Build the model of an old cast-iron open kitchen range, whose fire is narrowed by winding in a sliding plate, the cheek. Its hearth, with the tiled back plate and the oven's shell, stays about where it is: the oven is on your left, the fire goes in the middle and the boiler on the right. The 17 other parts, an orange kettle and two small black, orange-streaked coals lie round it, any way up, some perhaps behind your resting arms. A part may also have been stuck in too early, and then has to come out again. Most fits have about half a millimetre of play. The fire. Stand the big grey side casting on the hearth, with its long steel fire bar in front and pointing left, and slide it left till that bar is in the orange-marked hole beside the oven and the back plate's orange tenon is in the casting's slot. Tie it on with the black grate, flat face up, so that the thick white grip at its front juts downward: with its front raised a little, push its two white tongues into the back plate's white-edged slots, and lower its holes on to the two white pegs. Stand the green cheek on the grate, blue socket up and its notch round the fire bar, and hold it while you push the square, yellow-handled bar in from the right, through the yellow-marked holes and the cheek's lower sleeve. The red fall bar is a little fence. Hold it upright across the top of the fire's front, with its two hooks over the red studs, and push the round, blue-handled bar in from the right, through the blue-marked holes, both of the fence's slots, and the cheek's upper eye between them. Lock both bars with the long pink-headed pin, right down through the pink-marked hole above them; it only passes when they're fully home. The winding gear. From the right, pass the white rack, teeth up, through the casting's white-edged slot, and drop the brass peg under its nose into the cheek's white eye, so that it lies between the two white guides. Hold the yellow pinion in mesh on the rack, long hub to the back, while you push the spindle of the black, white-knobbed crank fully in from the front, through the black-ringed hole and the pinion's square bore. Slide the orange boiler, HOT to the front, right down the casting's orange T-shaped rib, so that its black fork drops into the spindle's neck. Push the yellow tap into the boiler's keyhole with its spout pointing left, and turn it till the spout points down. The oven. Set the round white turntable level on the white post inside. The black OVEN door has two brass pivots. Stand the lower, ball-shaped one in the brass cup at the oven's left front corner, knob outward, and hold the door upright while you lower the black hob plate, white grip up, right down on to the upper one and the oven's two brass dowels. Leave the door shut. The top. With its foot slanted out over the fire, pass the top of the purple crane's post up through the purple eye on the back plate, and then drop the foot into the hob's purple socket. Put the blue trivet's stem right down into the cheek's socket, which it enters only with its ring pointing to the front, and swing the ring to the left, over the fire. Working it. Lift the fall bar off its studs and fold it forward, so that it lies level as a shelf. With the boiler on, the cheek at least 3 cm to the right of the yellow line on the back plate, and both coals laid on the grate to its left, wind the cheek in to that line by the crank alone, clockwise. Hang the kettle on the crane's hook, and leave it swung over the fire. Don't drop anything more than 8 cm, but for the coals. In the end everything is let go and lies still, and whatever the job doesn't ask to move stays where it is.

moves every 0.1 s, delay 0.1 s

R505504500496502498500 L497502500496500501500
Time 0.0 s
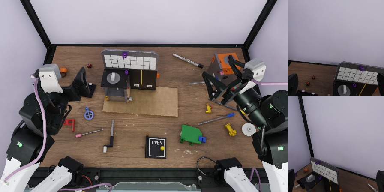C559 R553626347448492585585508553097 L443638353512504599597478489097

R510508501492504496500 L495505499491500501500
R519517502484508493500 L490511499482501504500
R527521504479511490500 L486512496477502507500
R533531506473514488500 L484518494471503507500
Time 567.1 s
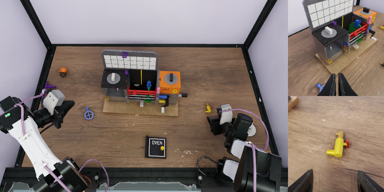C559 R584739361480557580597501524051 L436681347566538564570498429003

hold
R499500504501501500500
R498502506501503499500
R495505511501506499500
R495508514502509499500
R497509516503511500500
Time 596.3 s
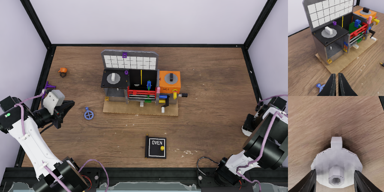C559 R625743346509598518588500453044 L436681347566538564570498429003

hold
R501500500500500500460 L502500501499499500536
R500500500500500500460 L505500502497499500536
R502490503501500499474 L509499503494497497523
R505480505502500498484 L511498503490495493500
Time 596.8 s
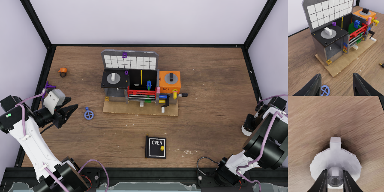C559 R625743346509598518588500453017 L437680347567538564570497428038

R503455504502500498484 L511498504487492490500
R502432504502499498485 L510497506485491489500
R483429505508492497490 L509494507485490488500
R460442501511485497490 L508490509486489488500
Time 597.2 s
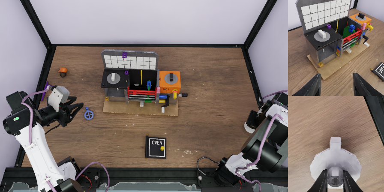C559 R626733348511597521588500453017 L443678347569538562571485431038

R442460502515477496490 L508487510486488488500
R435468511520472494490 L510484510487488488500
R437470516523470493490 L510482511486487487500
R440468520525471492490 L510480512486486487500
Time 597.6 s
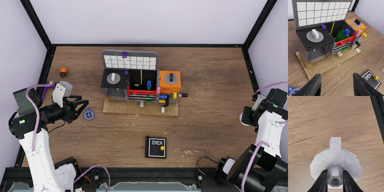C559 R612719349512591539596499472017 L448675347570539560571467438038

R442465524527470491490 L511478513486485486500
R442463525528471491490 L511476514486485486500
R444463525529472490490 L512475516485484485500
R445461525530473490490 L513473517485483484500
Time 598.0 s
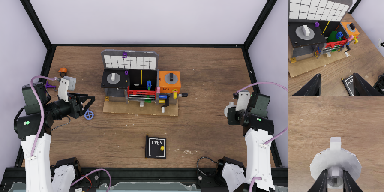C559 R593711354503578562600494503017 L454672348571540558569447451038

R446459525530473490490 L515472518484482483500
R447457526531474490490 L515471518483481482500
R447455527532474489490 L516470520482480481500
R446456527532475489490 L517469521482479480500
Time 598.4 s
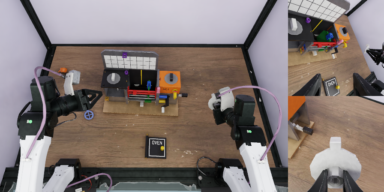C559 R574702359485560579593482531017 L462666349572540556564429469038

R445452526534474490490 L519468521481479479500
R443448525535473491490 L519466521481478478500
R442442525537473492490 L520463521481477476500
R439437524538472493490 L522463521480477476500
